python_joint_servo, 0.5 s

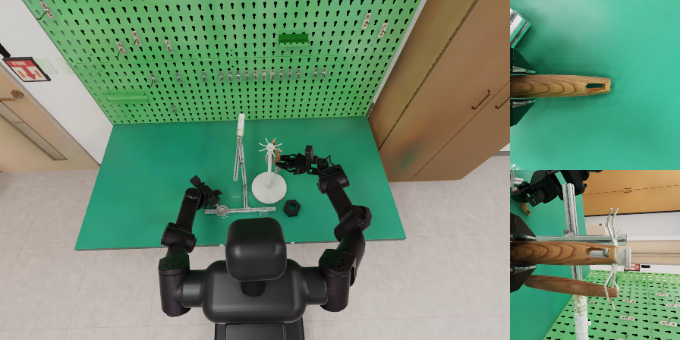R joints -47 -32 53 -51 -48 -9 58, 613 -129 317, 30 94 -17, 95 -31 -1, 23. L joints -37 17 -25 -40 96 40 55, 526 233 27, 15 -5 -99, 66 -74 13, 23. Camera -105 -17 1430, 52 1 -86, -2 -100 -2
right.servo_j([-0.821, -0.557, 0.922, -0.888, -0.841, -0.160, 1.005])
right.gripper.move(0.023)
left.servo_j([-0.646, 0.294, -0.435, -0.706, 1.670, 0.699, 0.959])
left.gripper.move(0.023)

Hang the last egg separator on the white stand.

right.servo_j([-0.817, -0.574, 0.921, -0.901, -0.849, -0.160, 1.008])
right.gripper.move(0.040)
left.servo_j([-0.426, 0.393, -0.327, -1.265, 1.804, 0.720, 1.225])
left.gripper.move(0.000)
